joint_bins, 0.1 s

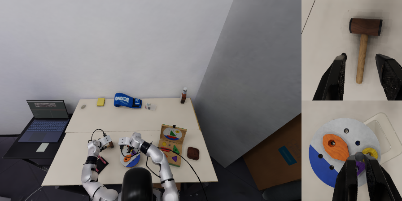R joints -107 -7 75 46 42 54 61, 313 98 139, -2 40 -92, 100 -3 -3, 11. L joints -55 58 -33 35 1 26 -62, 377 296 74, 43 -12 -90, -79 -54 -30, 36. Camera -62 -44 1023, 69 -2 -73, -3 -100 0

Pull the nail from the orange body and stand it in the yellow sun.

129 131 130 136 126 122 131 0 128 128 128 128 128 128 128 113
